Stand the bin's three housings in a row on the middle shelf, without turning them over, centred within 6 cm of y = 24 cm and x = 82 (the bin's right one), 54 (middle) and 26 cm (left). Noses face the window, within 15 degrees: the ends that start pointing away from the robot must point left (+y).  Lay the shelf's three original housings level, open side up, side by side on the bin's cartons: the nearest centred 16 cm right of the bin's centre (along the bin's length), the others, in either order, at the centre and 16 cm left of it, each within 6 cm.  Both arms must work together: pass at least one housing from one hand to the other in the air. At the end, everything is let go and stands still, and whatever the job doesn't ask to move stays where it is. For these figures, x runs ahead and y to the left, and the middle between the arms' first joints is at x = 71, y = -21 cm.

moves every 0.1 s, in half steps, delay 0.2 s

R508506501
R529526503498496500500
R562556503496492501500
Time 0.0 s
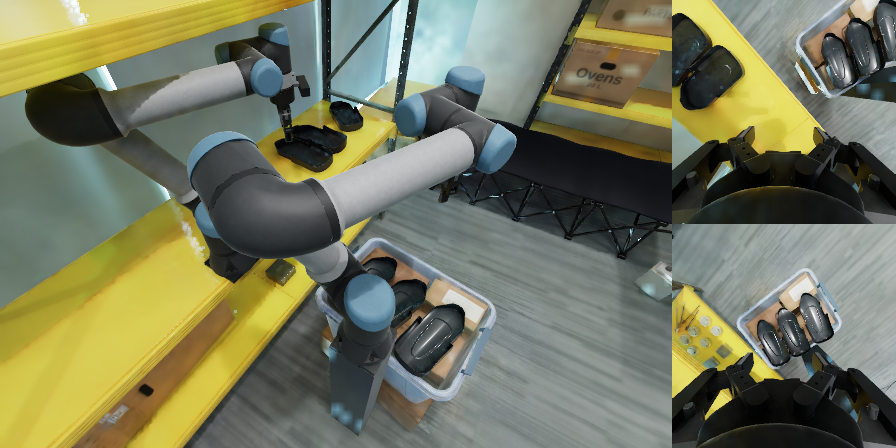C546 R563633413501600501525500403085 L457632482500600502525501403085

R598594500492488503500
R632636490491484506500
R658678475489480508500
R629652474491484508500
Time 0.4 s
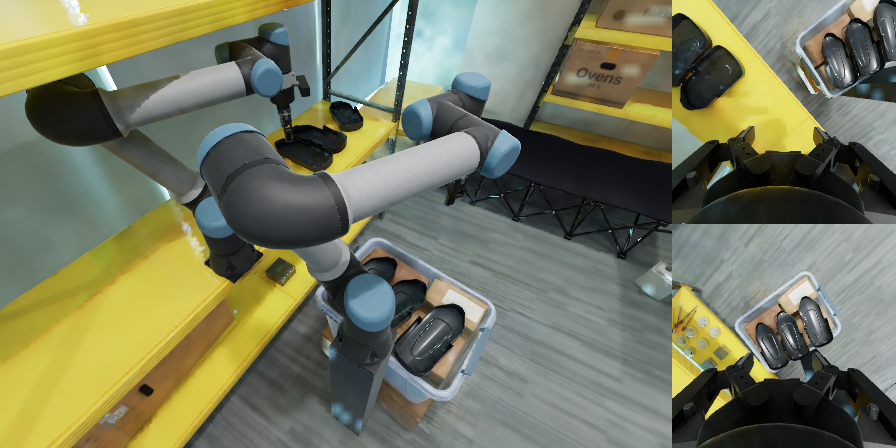C546 R570638414501600500527499404085 L457632482500600502525501403085

R636680456489480508500
R635708436490476510500
R606672444492480510500
R605704420490478512500
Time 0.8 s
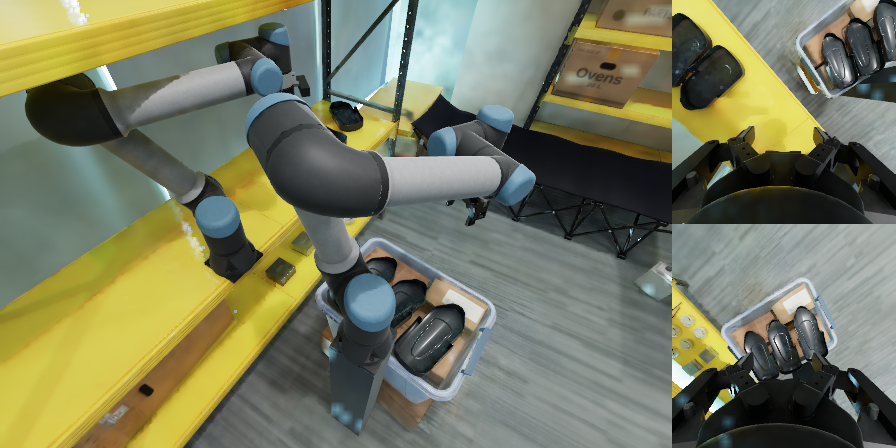C546 R587658411499600496535496406085 L457632482500600502525501403085

R593728397490476514500
R569686412492480512500
R557710392492476514500
R536720377493474518500
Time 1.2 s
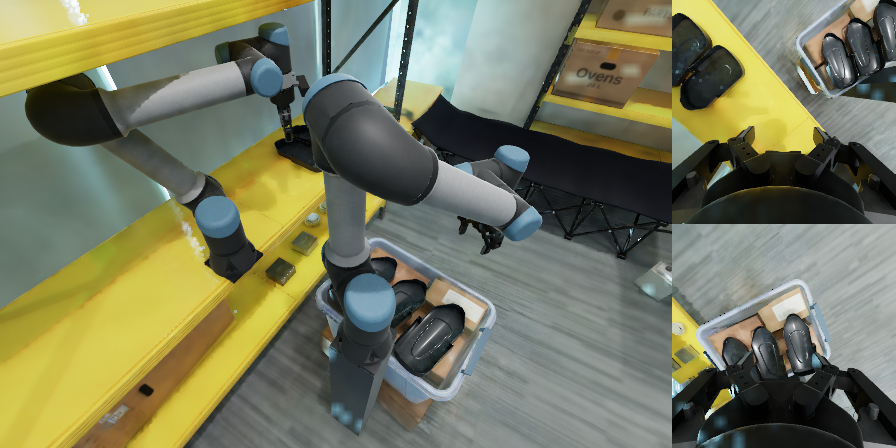C546 R601681403495600492544494410085 L457632482500600502525501403085

R522676398495480515500
R503688386495478517500
R484688381495478517500
R467690376497476519500
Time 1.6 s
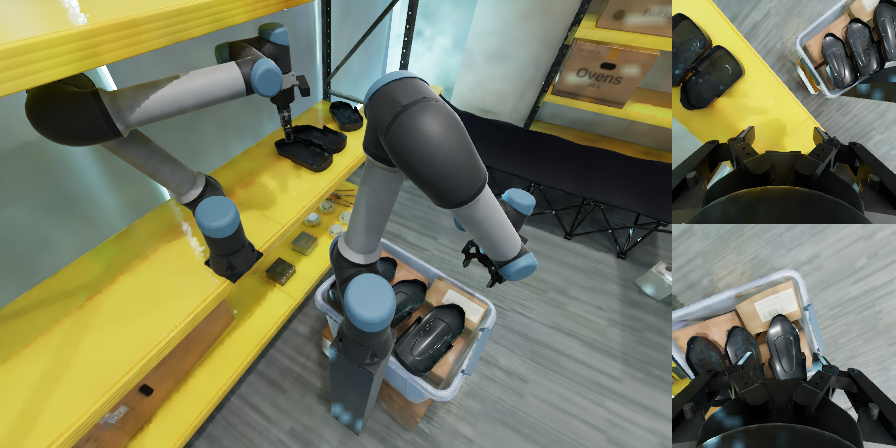C546 R608705390491599488553495415085 L457632482500600502525501403085

R451682379497476519500
R441658391499478518500
R441628411501482516500
R449592434500486512500
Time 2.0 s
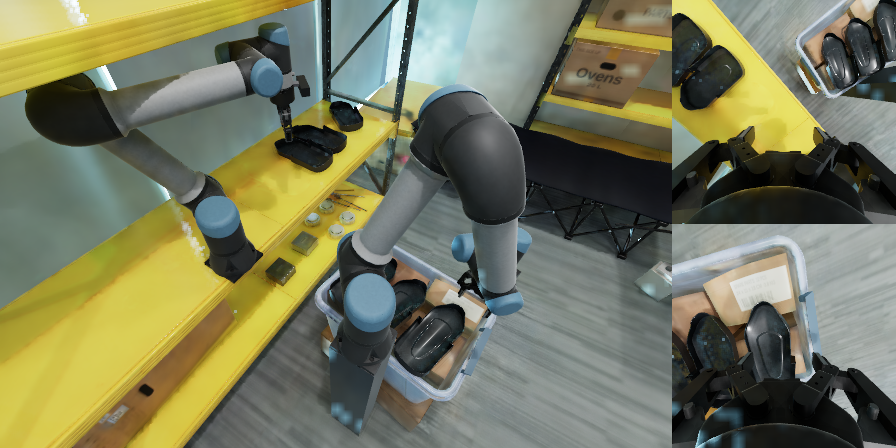C546 R606727376486598485561497421085 L457632482500600502525501403085

R462558458502490510500
R475534476501494506500
R483518487
R489510494
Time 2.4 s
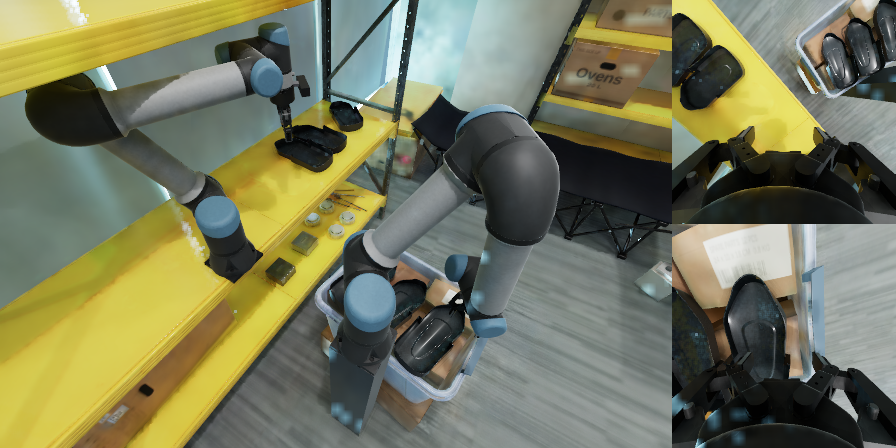C546 R601739367482597485566501425085 L457632482500600502525501403085

R491506496
R491504498
R491502498
R494502499
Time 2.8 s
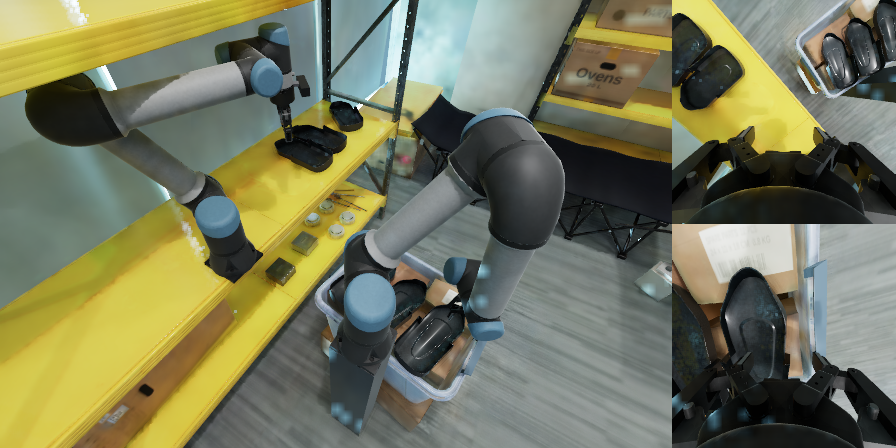C546 R600741366481597485567501425085 L457632482500600502525501403085

hold
hold
hold
hold
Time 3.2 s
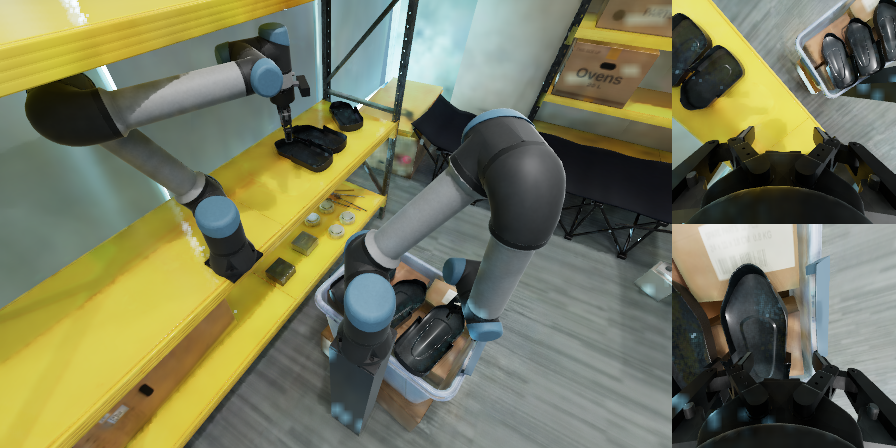C546 R599741366480597485567502425085 L457632482500600502525501403085

hold
R504518501500500502500
R508562499501502504500
R508606499499502508500
R506620499501502508500
R504598499501502508500
R502566500
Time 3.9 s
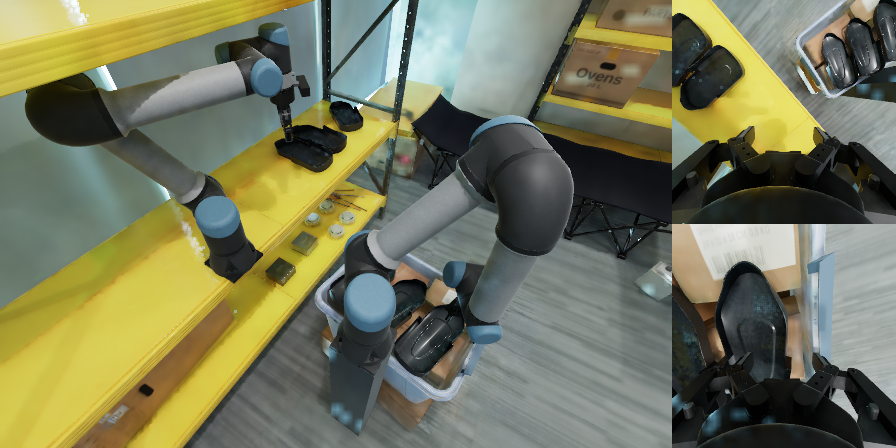C546 R599747366478596485566503425085 L457632482500600502525501403085

R500538500
R502518500
R502508500
R502504500
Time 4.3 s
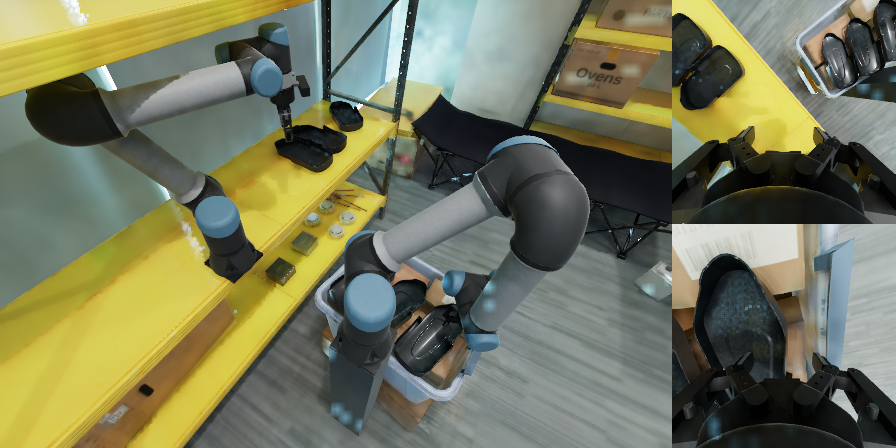C546 R599757366476596485566505425085 L457632482500600502525501403085

hold
hold
hold
hold
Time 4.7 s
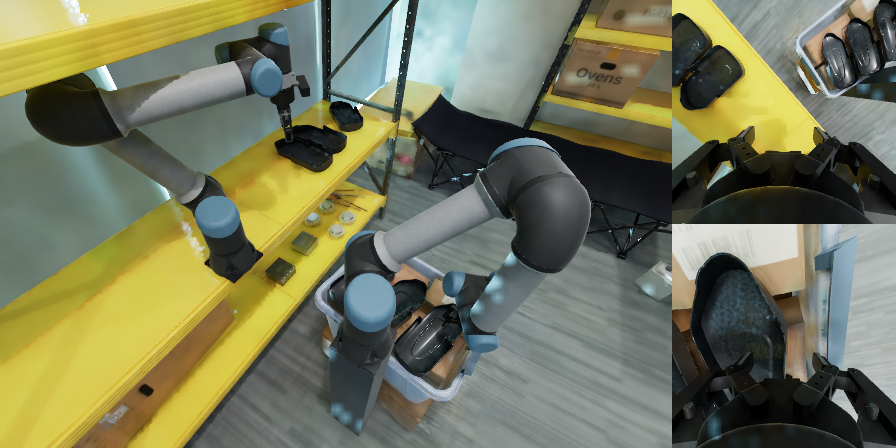C546 R599758366475596486565505425085 L457632482500600502525501403085

R500498500500500500460
R500498500500500500460
R500498500500500500460
hold
R500498500500500500460
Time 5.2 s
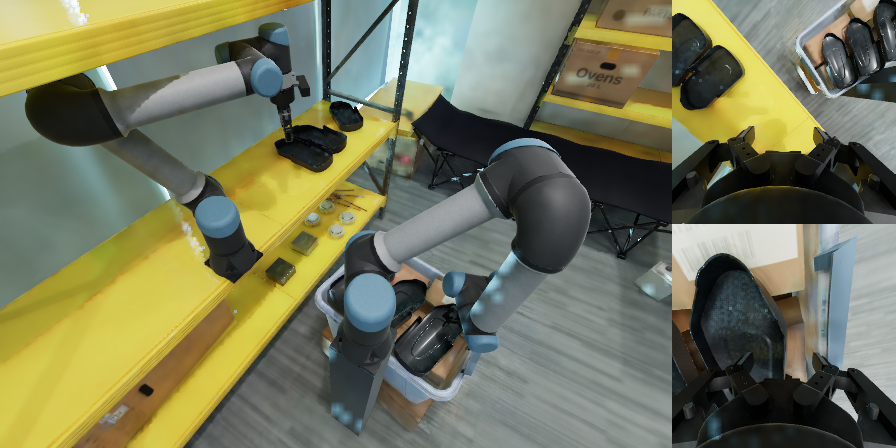C546 R599758366476596486565505425082 L457632482500600502525501403085

R500498500500500500460
R500500500500500500460
R500500500500500500460
R500500500500500500460
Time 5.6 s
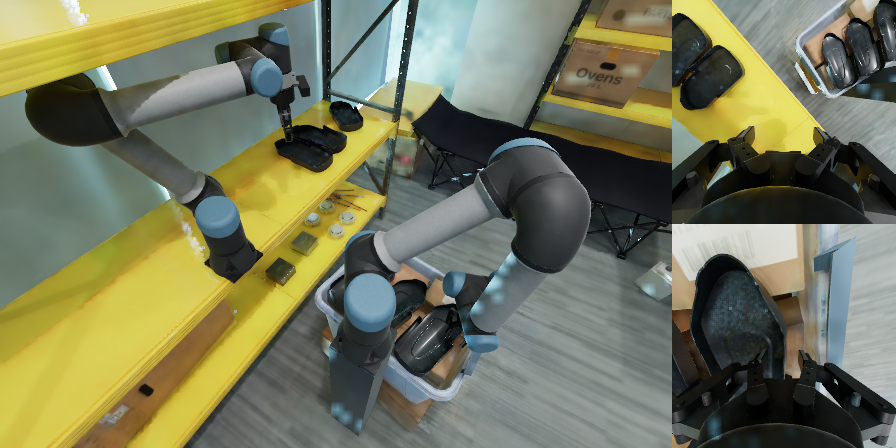C546 R599757366476596486566505425044 L457632482500600502525501403085

R500500500500500500467
R500500500500500500481
R500500500500500500488
R500500500500500500488
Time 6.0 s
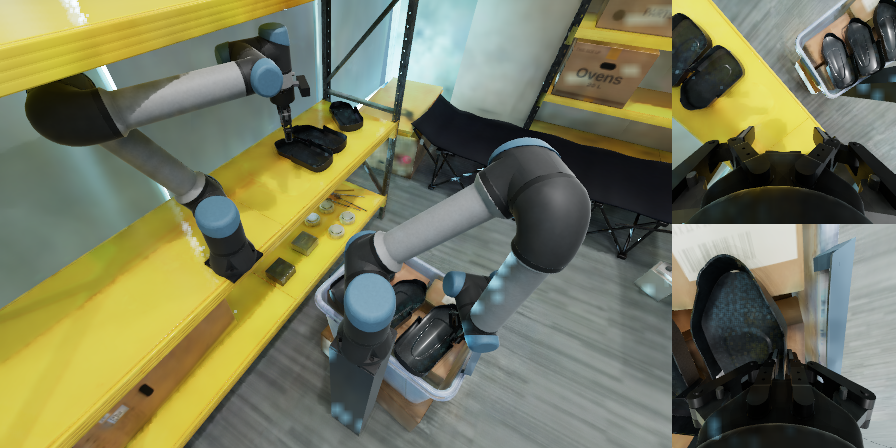C546 R599757366476596486566505425012 L457632482500600502525501403085

R500500500500500500489
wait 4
R500472502
R502444502498498498490
R497402517498500498490
R491370530500502498492
R479358561500506498492
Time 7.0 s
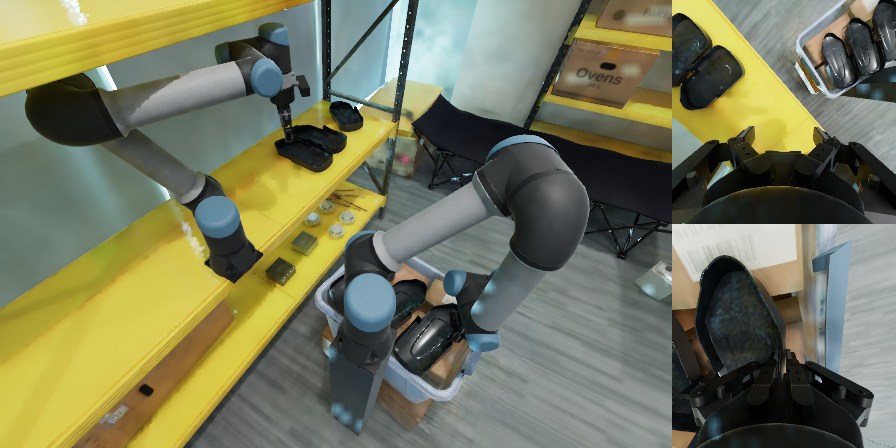C546 R600755366476596486566505425008 L457632482500600502525501403085

R467356587500508500492
R453362610500510500492
R458398591500508500492
R451402599500510500492
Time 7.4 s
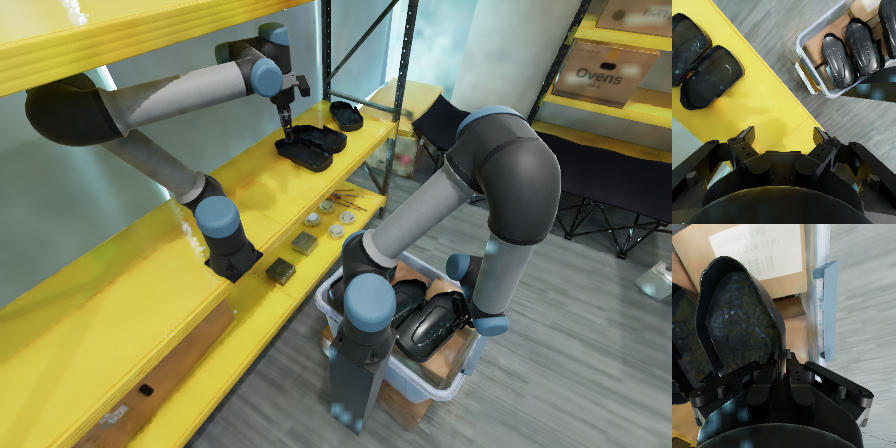C546 R598739372476596486564505423008 L457632482500600502525501403085

R444402602502510500492
R435394612502512500492
R425386620502512500492
R440412593502510500492
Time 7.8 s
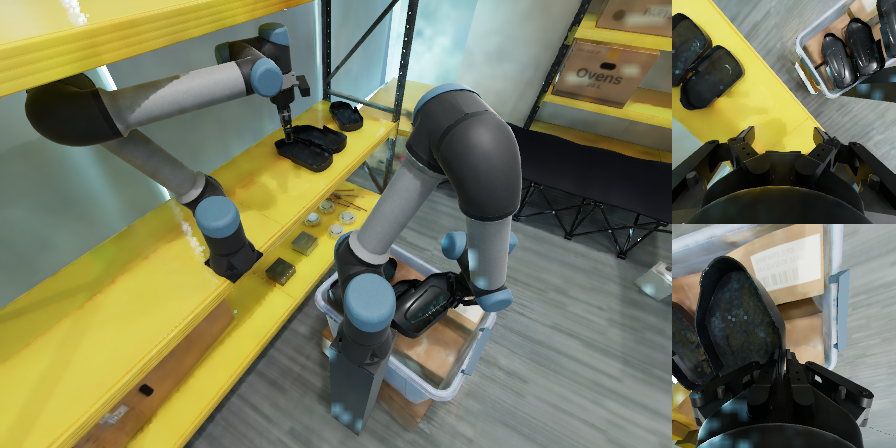C546 R592726384475596487561505421008 L457632482500600502525501403085

R434408594502510500492
R425406591502510500492
R415396599500512500492
R403386601500512500492
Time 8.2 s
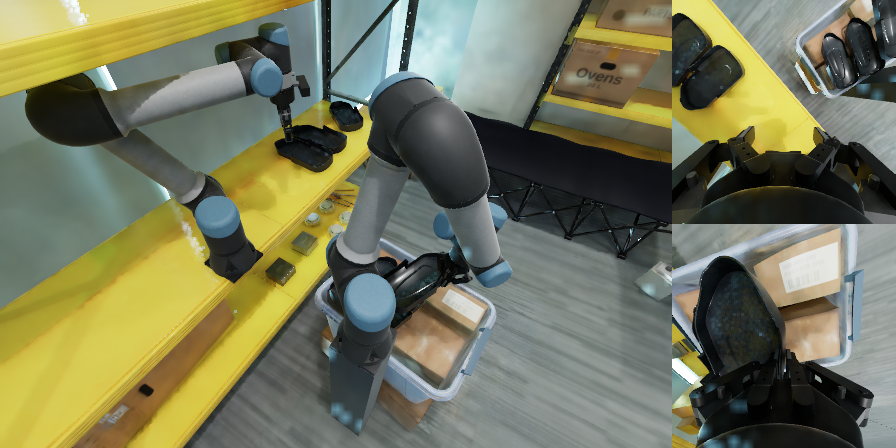C546 R584714396475596489557505418008 L457632482500600502525501403085

R421410580500510498492
R417408576502510498492
R408404574502510498492
R397394578502512500492
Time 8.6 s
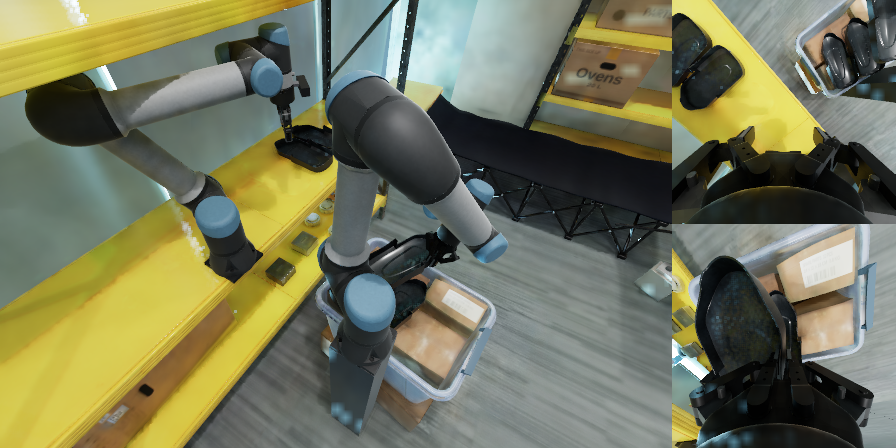C546 R574702407474596490553506415008 L457632482500600502525501403085

R384386578502512500492
R407410560502510500492
R403408559502510500492
R396404554502510500492
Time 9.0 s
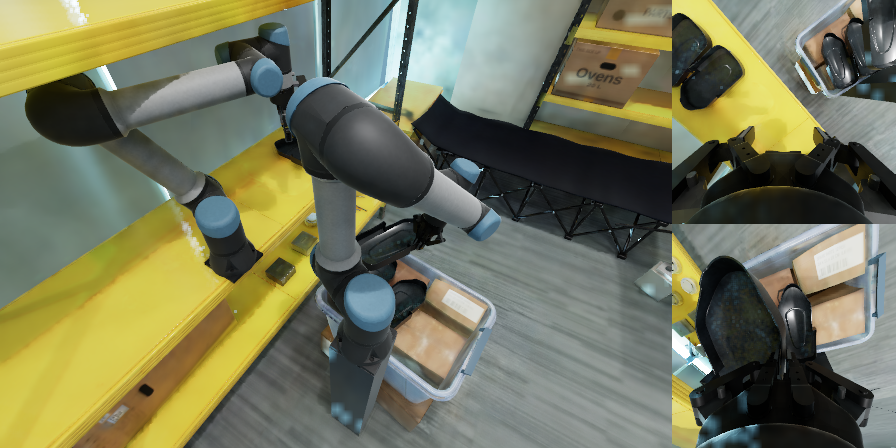C546 R562691416474596492549506413008 L457632482500600502525501403085

R382394556502512500492
R369386553502512500492
R397410539500510500492
R393406536500510500492
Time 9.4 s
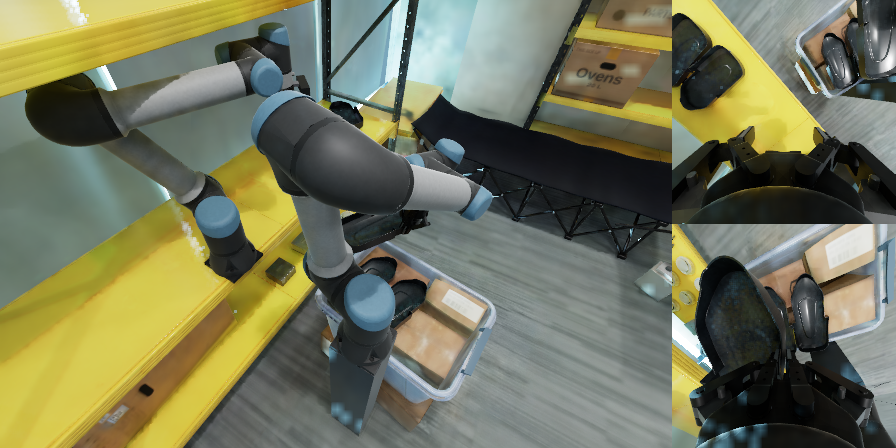C546 R550679423474596494545506411008 L457632482500600502525501403085

R388404531500510500492
R373394530502512500492
R398414523502510500492
R428438515502506500492
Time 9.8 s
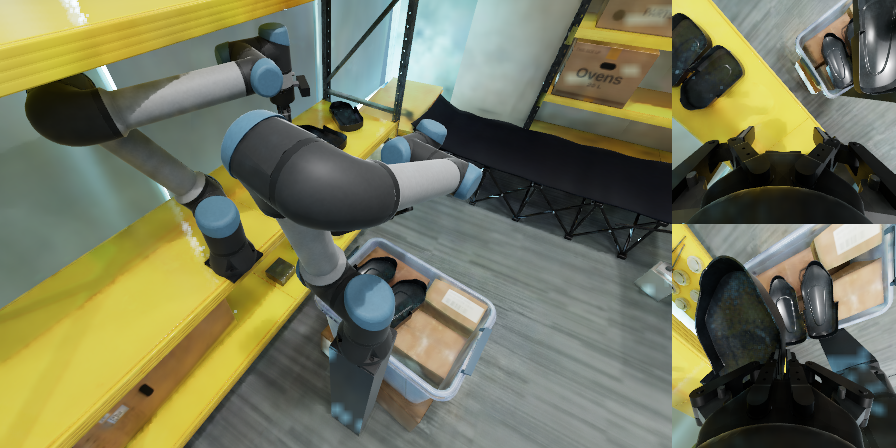C546 R536668427473596495541506409008 L457632482500600502525501403085

R457464508
R478480504
R491490504
R494494503
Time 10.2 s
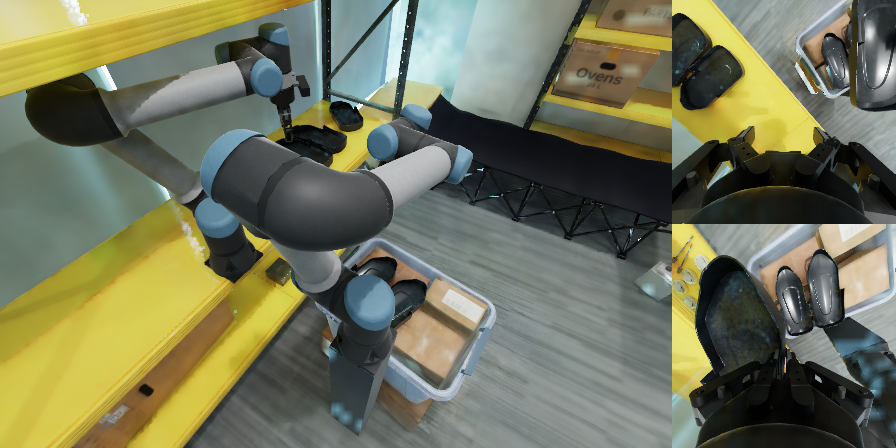C546 R526660429473596496538507408008 L457632482500600502525501403085

R498496502
hold
hold
hold
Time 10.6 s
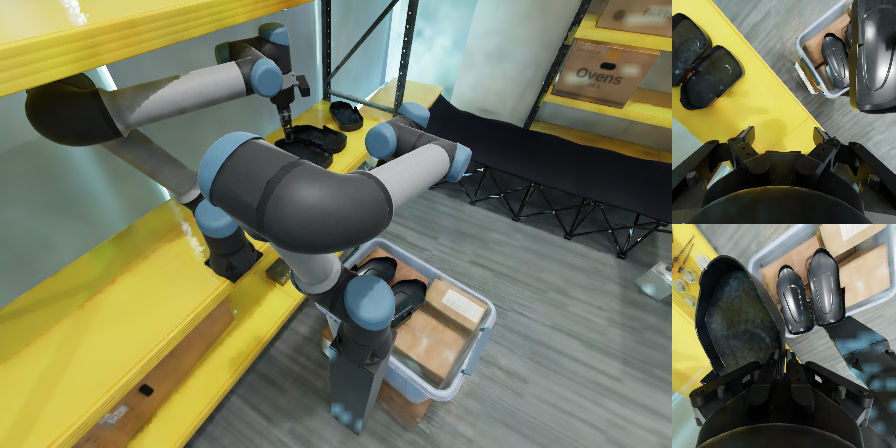C546 R525659429473596496538507408008 L457632482500600502525501403085

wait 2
L502500500
L506500497500508500500
L513502494500516500500
L523504490502528500500
L532506484502540500500
L541508478502552500500
L550508472504564499500
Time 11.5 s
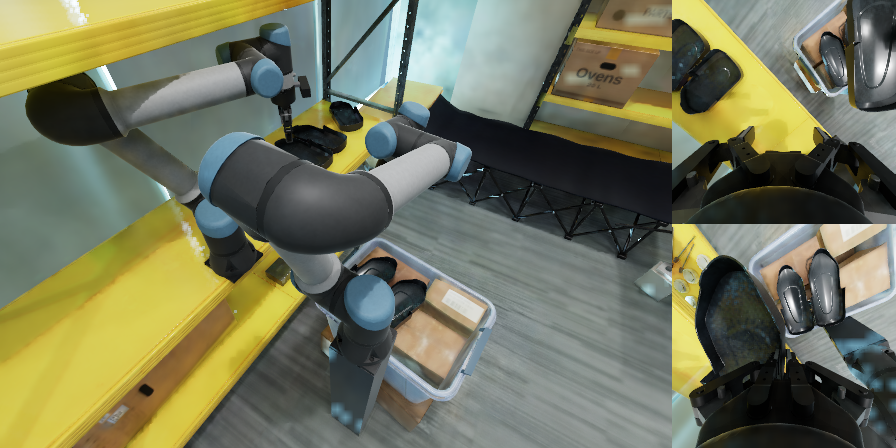C546 R526659430473596496538507408008 L458632481500600502520502402085

L559510467504574499500
L566510459504584499500
L571512452506592499500
L576512447506602499500
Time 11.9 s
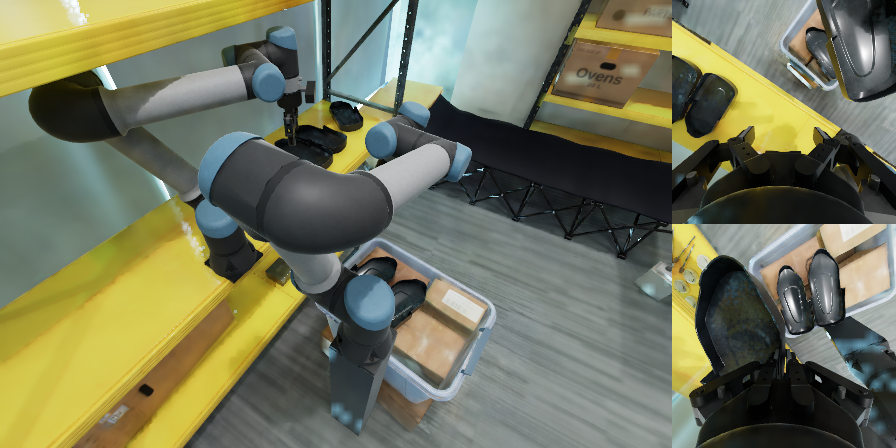C546 R526659430474596497538507408008 L464633478501600503495503400085

L579514441506608499500
L581514434508614499500
L582514426508620499500
L581516420508624499500
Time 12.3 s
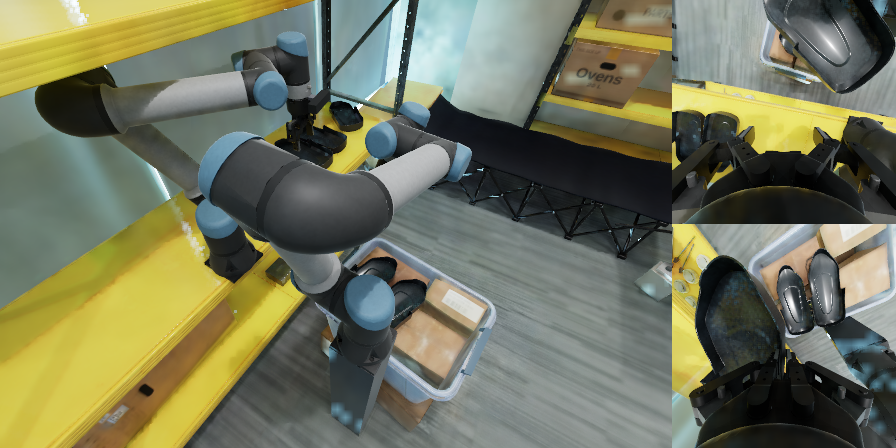C546 R526659430474596496538507408008 L472634472503600504456505410085

L580516414508626499500
L579514410510628498500
L576514405510630498500
L571514401510630498500
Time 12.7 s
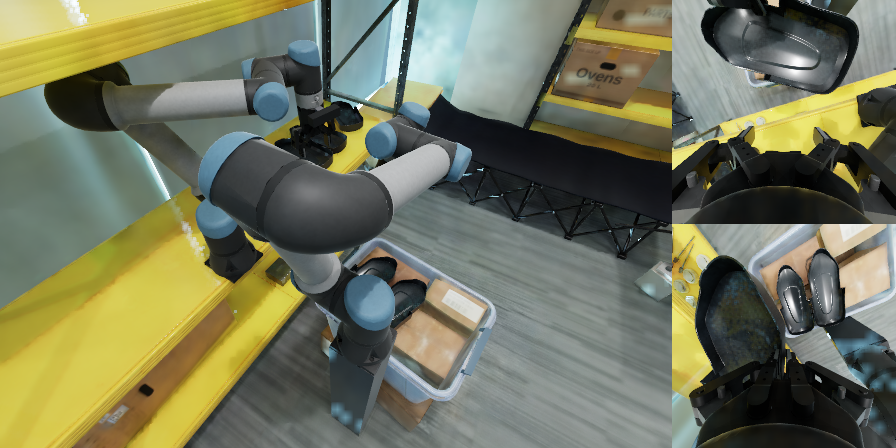C546 R526659430473596496538507408008 L482636463505600505418507443085

L567514398512630498500
L562514397512628498500
L558514396512626498500
L552512397512622498500
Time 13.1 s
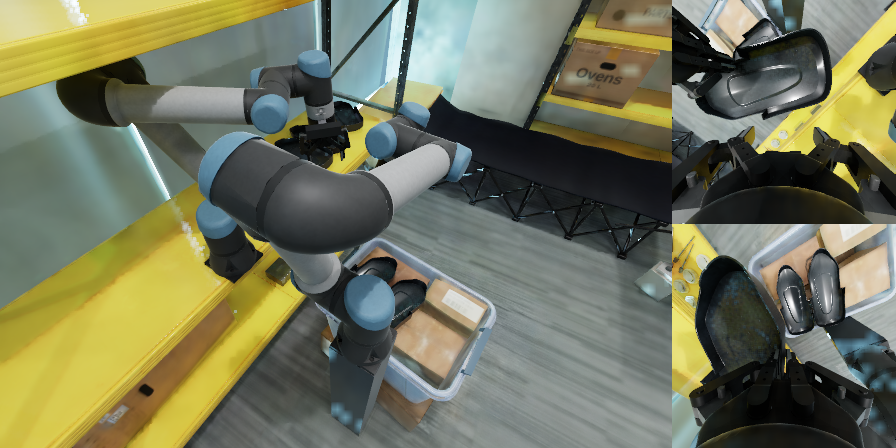C546 R526659430473596496538507408008 L491638451509600505401509494085

L546512398511618496500
L541512401511612496500
L535512406511604496500
L530510411509598496500
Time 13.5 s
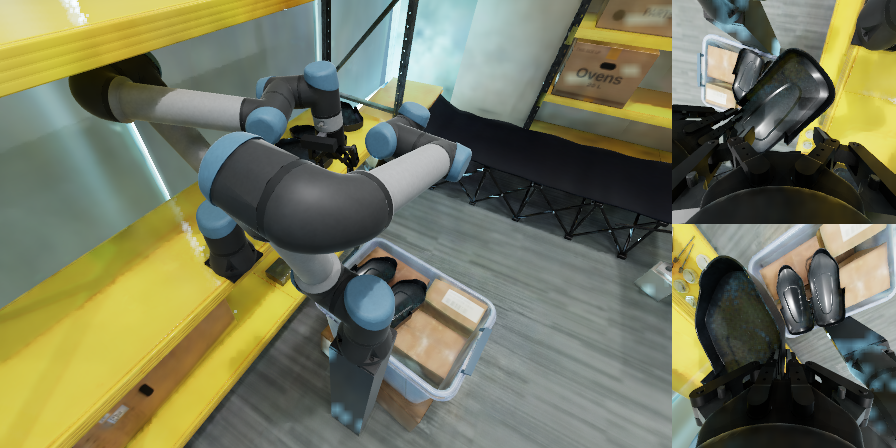C546 R526659430473596496538507408008 L497640439512599504411509544085

L524508418509588496500
L521508425509580496500
L516506434508570497500
L512504445508558499500
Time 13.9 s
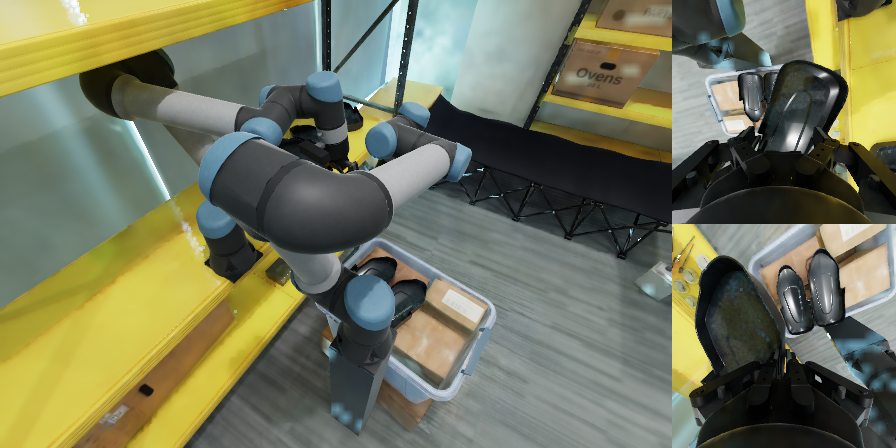C546 R526659430473596496538507408008 L501641428515599503436507577085

L510504455506546499500
L506502468504534499500
L505502481502522500500
L502502489502512500500
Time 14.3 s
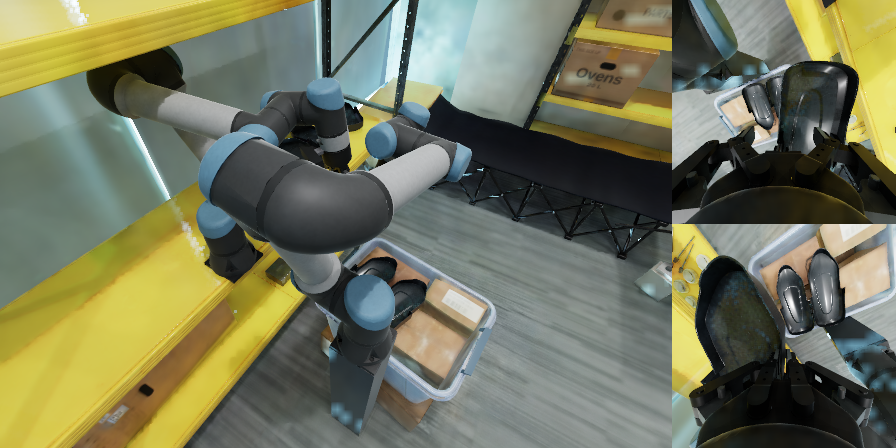C546 R526659430473596496538507408008 L503642421516599502458505591085

L501500494500506500500
hold
hold
hold
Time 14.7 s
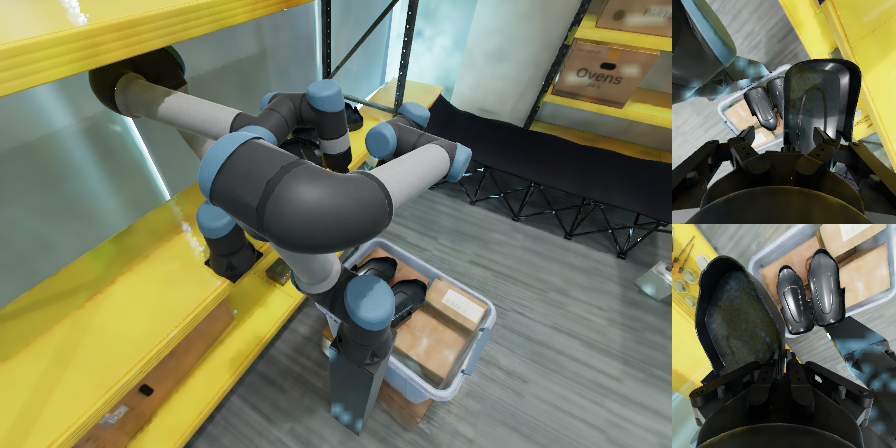C546 R526659430473596496538507408008 L503642419516599502464504593085

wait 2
L510530500
L525586502498500498500
L529614505
L525602505
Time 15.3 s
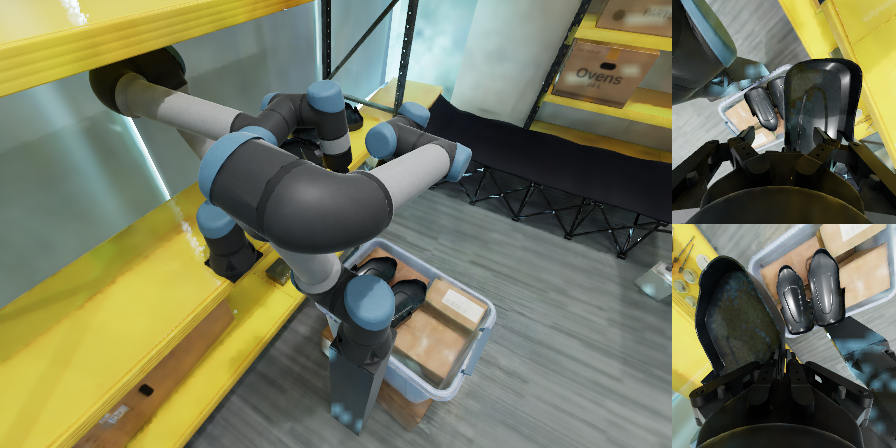C546 R526659430473596496538507408008 L504643419516599501465505593085

L515574505
L507544505
L503522504
L501512504
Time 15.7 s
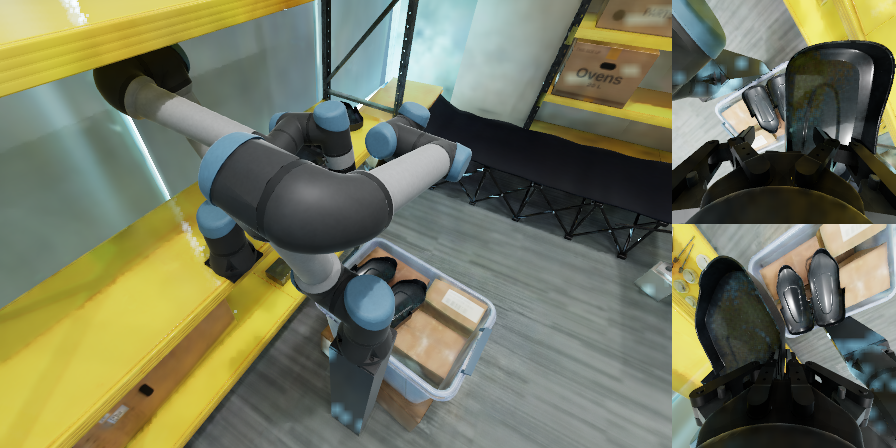C546 R526659430473596496538507408008 L507655419517599500465506594085

L500506502
hold
hold
hold
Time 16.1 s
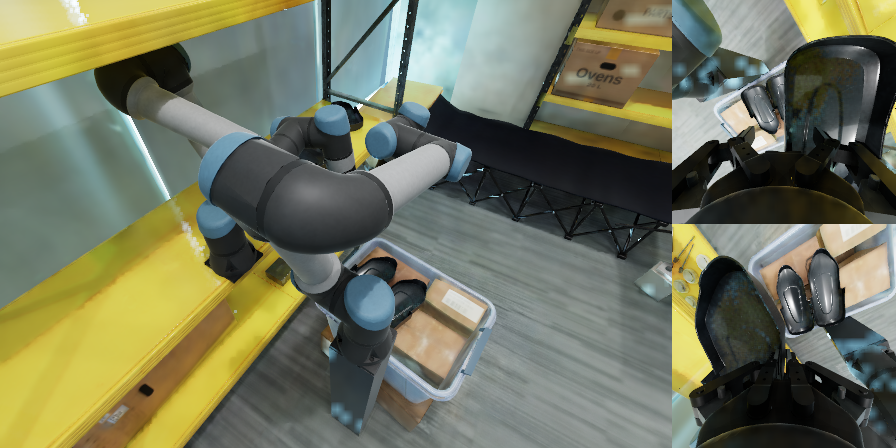C546 R526659430473596496538507408008 L507657419517599500465506593085

hold
hold
L498498500500500500460
L498498500500500500460
L500498500500500500460
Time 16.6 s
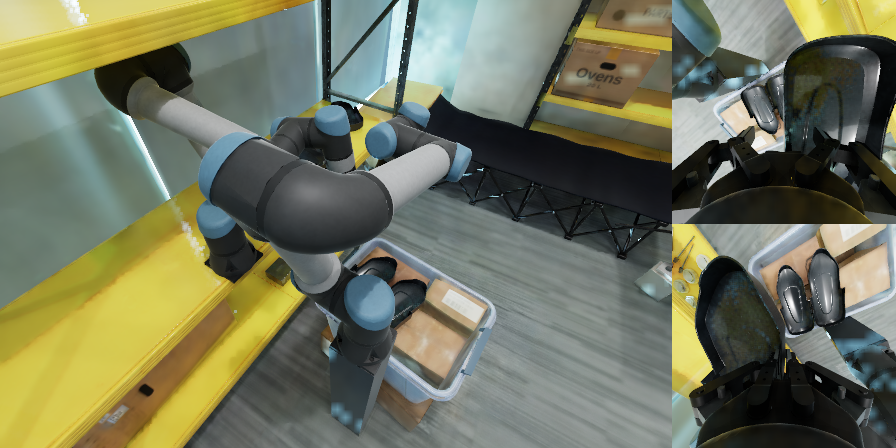C546 R526659430473596496538507408008 L507657420517599500465506593085

hold
L500498500500500500460
L500498500500500500460
L502498500500500500460
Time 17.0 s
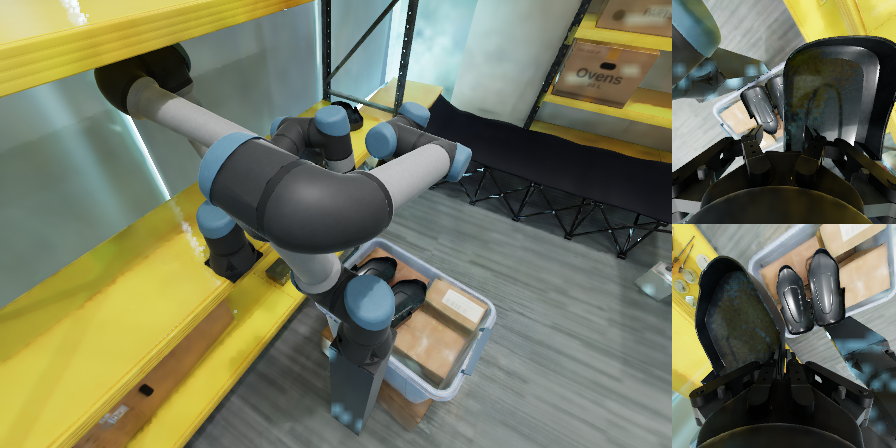C546 R526659430473596496538507408008 L507657420517599500465506593054

L502498500500500500460
L502498500500500500461
L502498500500500500472
L500500500500500500487
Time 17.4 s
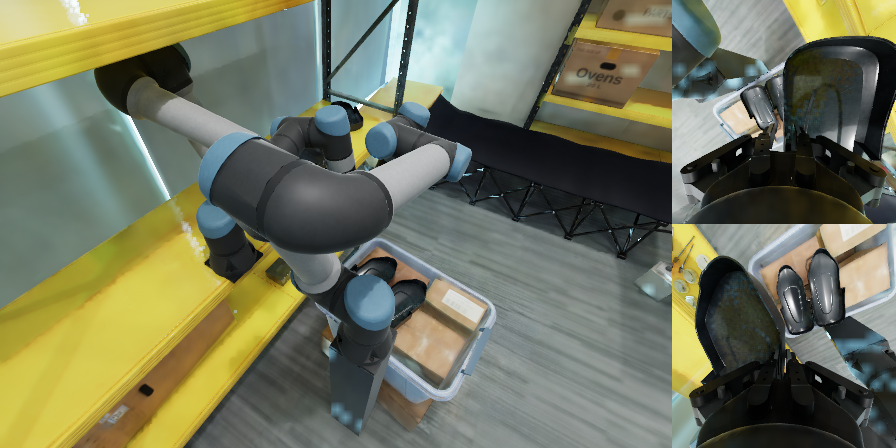C546 R526659430473596496538507408008 L507657420517599501465505593020

L500500500500500500494
hold
hold
hold
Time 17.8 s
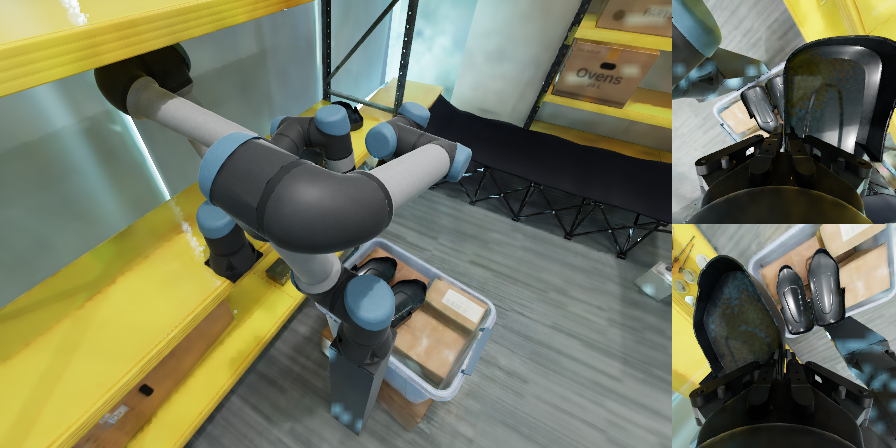C546 R526659430473596496538507408008 L507657420517599500465505593003

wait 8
R500500500500500500532
R500500500500500500532
R500500500500500500532
R500500500500500500532
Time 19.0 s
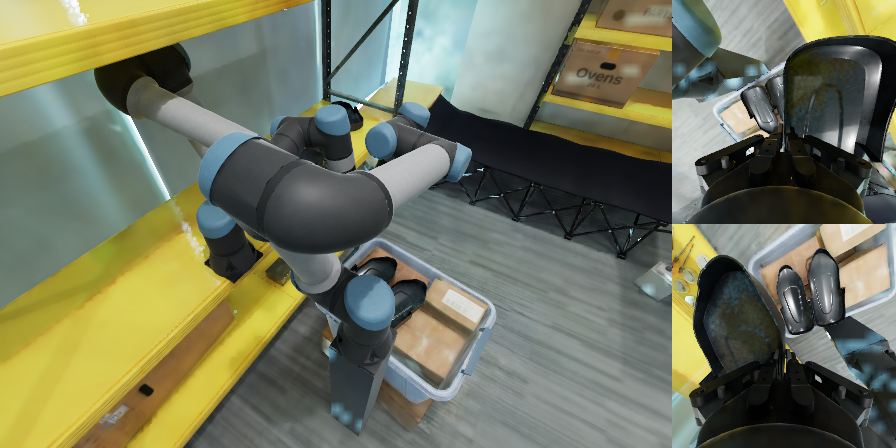C546 R526659430473596496538507408008 L507657420517599500465505593003

R500500500500500500529
R500500500500500500515
hold
hold
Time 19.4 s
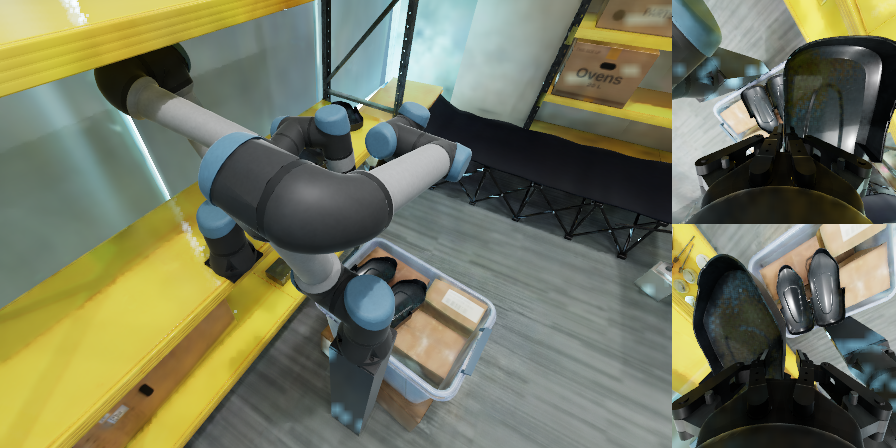C546 R526659430473596496538507408039 L507657420517599500465506593003

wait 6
R508468501
R517438503
R527396505
R538362505
R533384504
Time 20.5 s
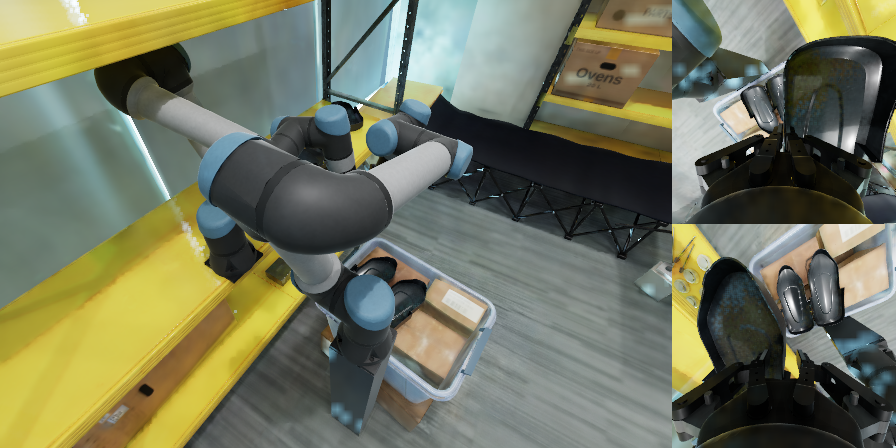C546 R526656430473596496538507408040 L507657420517599500465506593003

R525414502
R514448499
R508474499
R506486499
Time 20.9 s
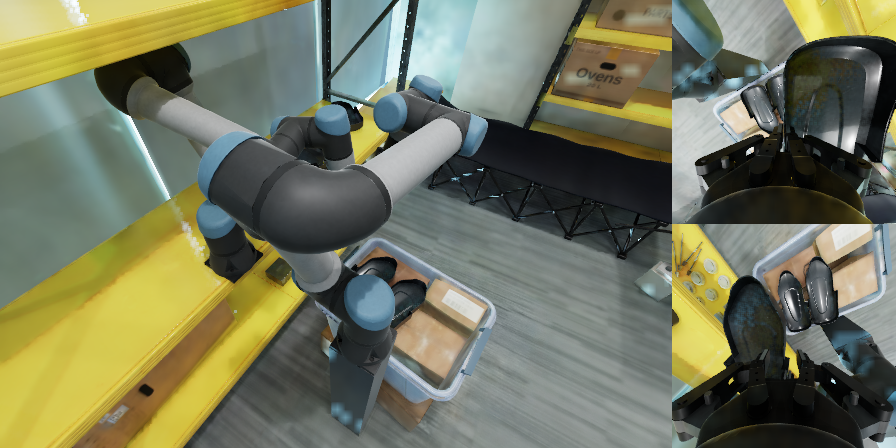C546 R530642430473596496538507408040 L507657420517599500465506593003

R504494499
hold
hold
R500504500
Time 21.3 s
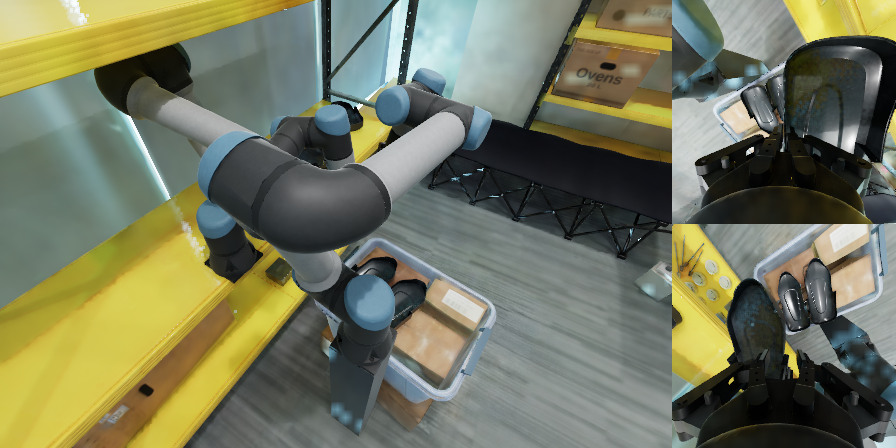C546 R531640430473596496538507408040 L507657420517599500465506593003

R498504500
R498504500
R498504500
R498504500
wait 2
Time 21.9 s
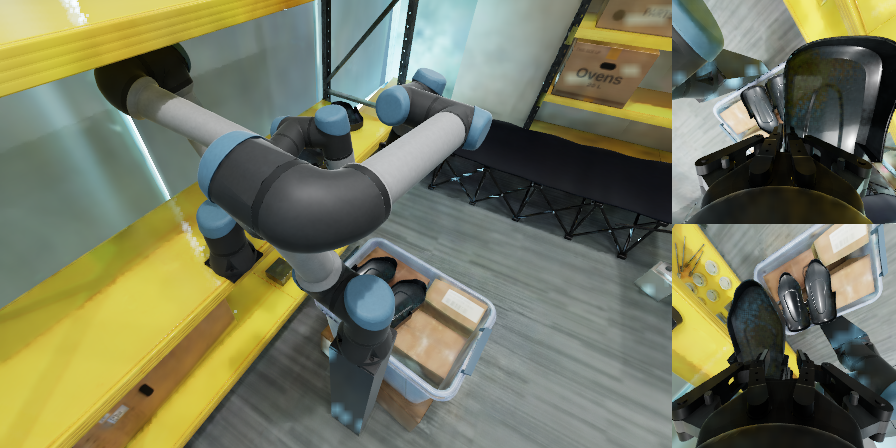C546 R531640430474596497538507408040 L507657420517599500465506593003

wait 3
L498502509500496500497
L491510528500488500497
L481520561498472502497
L464532600499454504497
L442544639499436504497
L418556672501418506497
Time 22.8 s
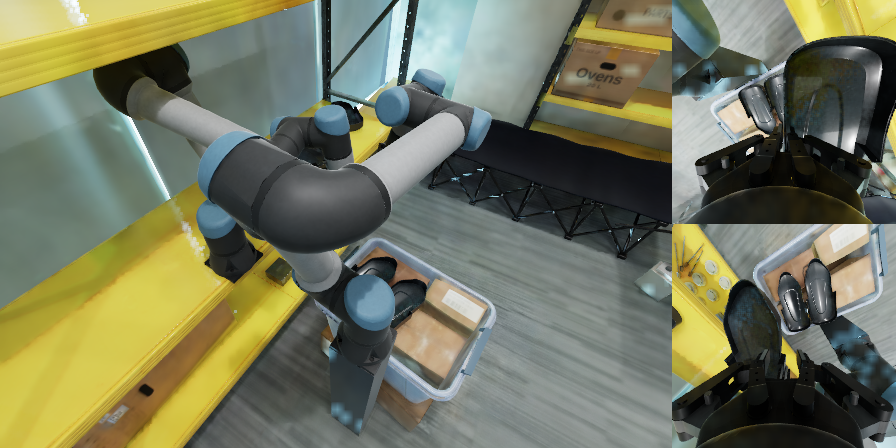C546 R531640430474596496538507408040 L506658423516599501461505592003

L388568696501400508497
L354576712501386508497
L378560665501408506497
L351564664501400506497
